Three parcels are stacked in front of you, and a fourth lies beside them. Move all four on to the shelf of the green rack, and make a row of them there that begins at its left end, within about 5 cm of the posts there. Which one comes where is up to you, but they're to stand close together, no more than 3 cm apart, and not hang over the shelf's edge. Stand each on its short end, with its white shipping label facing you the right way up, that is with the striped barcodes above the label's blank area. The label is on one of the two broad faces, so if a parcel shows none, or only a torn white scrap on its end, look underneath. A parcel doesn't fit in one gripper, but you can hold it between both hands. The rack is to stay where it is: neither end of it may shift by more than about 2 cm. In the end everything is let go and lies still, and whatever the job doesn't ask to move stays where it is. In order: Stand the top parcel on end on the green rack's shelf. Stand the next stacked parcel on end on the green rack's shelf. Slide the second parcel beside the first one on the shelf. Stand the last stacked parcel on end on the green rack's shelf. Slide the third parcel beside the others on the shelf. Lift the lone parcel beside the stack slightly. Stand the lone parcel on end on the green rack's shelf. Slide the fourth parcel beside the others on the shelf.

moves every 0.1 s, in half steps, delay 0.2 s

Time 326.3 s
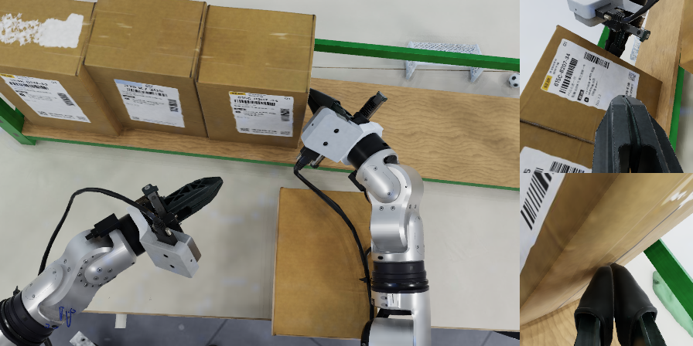C573 R512670329444522580557440556000e538668246 L487665295583508556523586454000e417670241

R524500486501502496500 L500534472486510498500
R521500489 L499530478488506498500
R512500496 L500516486492504497500
L499510494494502499500
L499510494494502499500
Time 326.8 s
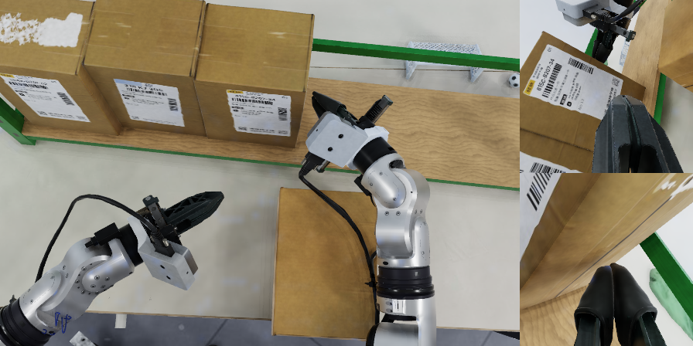C573 R515670328445523580556439556000e539668245 L487667292585508552522584451000e416671239

R498504498 L499512494494502499500
L499512496494500499500
L499510496
L500506498
L502504498
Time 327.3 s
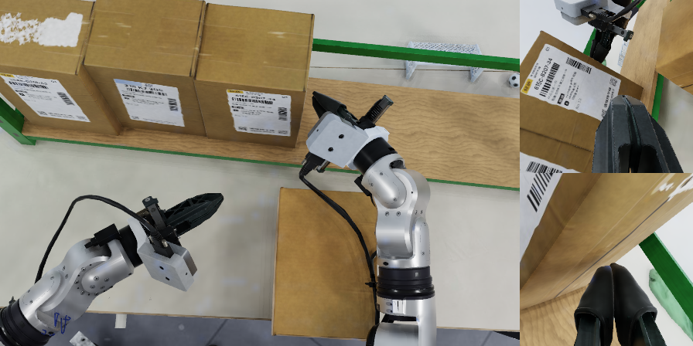C573 R515670327445523580556439556000e540668245 L487668291585509552522584450000e416671239

hold
hold
hold
hold
R508498473502494500500 L501508492496504499500
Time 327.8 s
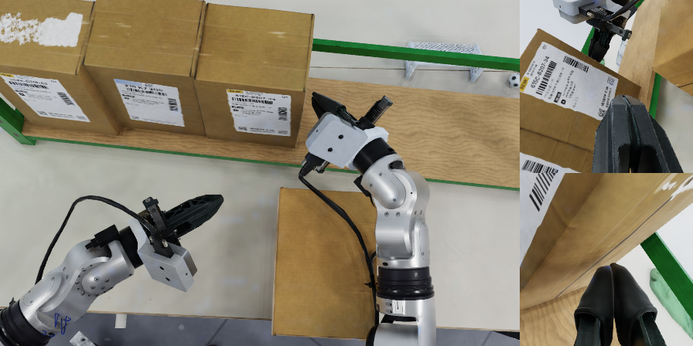C573 R514670327445523580556439556000e541669242 L487669291585509552522583449000e415671238

R514498443502488498500 L502518486492508497500
R537484406506484497500 L502532471485514496500
R556470385508484497500 L503540463483518494500
R575474378507490495500 L503546453483520494500
R582480383509496495500 L505546449483522494500
R579512386506502497500 L506546443483522494500
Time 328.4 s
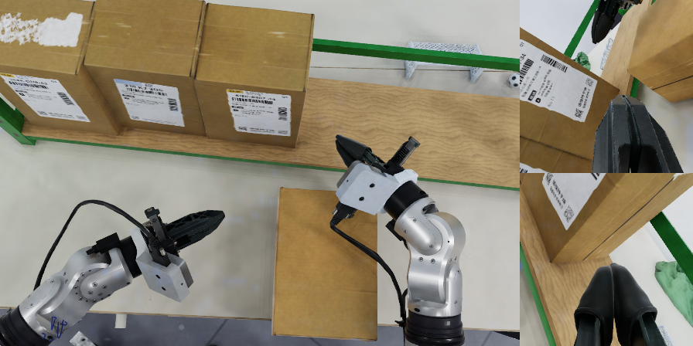C573 R525672307440525576549437560000e548673228 L487676285590511543519577439000e415672235

R571538387504506499500 L507546438483520494500
R558556385500508500500 L509546436483520496500
R550560384498508498500 L511546434486520498500
R541562379494508499500 L516546431486522498500
R536562374490508499500 L520546426486522498500
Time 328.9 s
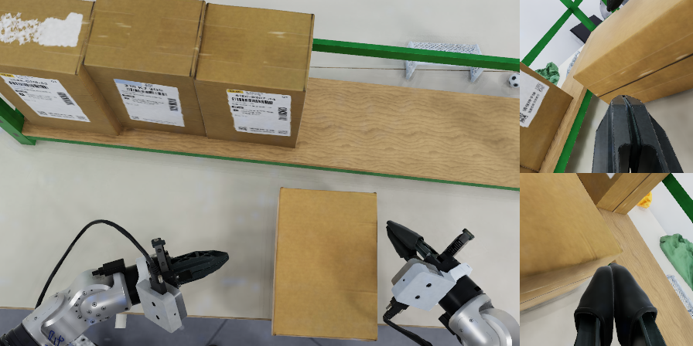C573 R540683280444528578552439560000e550675203 L488686272595513528513567427000e415674230

R523552392488506502500 L525540434486520498500
R509540410490502501500 L530536443488518498500
R503522449 L521522463492512499500
R505510475 L511514478496508501500
R506506489 L503504490
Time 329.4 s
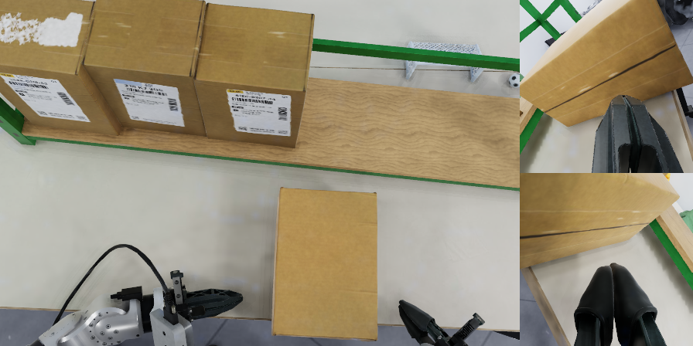C573 R544694259446533577554443562000e545674187 L493693261598512516505559420000e417677227

R507506491 L501504492
R507504491 L503502492
R507504491 L503502493
R505502493 L501502494
R503504495
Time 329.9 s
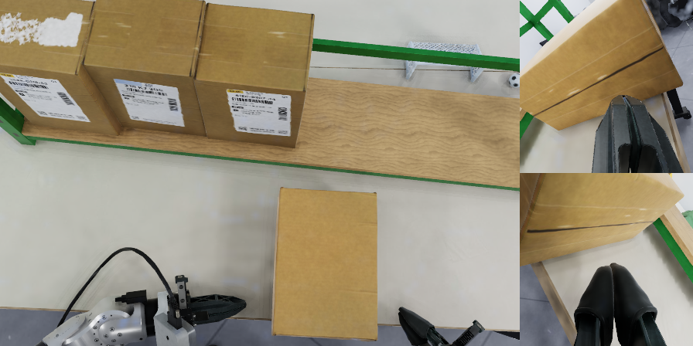C573 R544694259446533577554443562000e544673186 L494694260598513514504559419000e417677227

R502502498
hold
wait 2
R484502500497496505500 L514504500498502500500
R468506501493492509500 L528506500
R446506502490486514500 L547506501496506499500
